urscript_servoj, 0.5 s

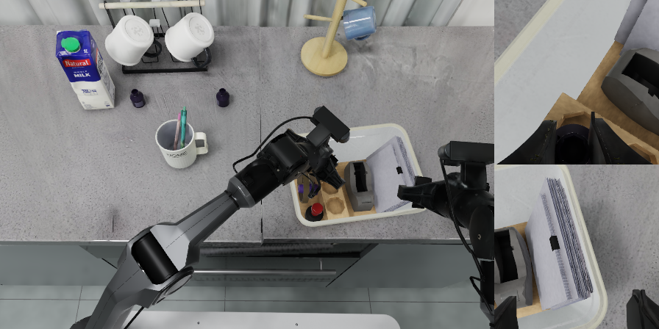R joints -8 62 -72 -1 65 2, 269 -321 222, 61 -6 -79, -8 -100 1, 60. L joints -54 127 -128 1 53 -5, 375 -157 111, 41 -48 -77, -75 -66 1, 17. Camera -3 8 849, 44 0 -90, 1 -100 1
servoj([-0.1396, 1.0764, -1.2622, -0.0117, 1.1415, 0.0285]) # right
rq_move(103) # right
servoj([-0.9462, 2.2082, -2.2337, 0.0105, 0.9328, -0.0904]) # left
rq_move(211) # left

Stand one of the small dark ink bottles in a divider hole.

rq_move(105) # right
servoj([-0.9508, 2.2139, -2.2686, 0.0087, 0.9197, -0.0865]) # left
rq_move(255) # left
